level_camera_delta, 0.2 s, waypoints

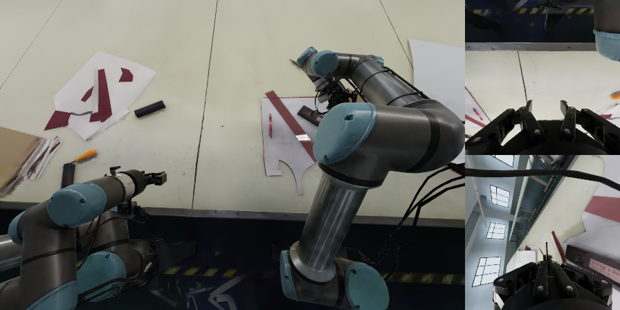R 493 639 461, 71 48 -51, -45 87 19, 5. L -288 608 188, 2 88 47, -100 0 4, 68. Camera 794, -1 92 39, 100 1 0

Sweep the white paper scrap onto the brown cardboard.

R492496503499500496495 L500500501500500500499
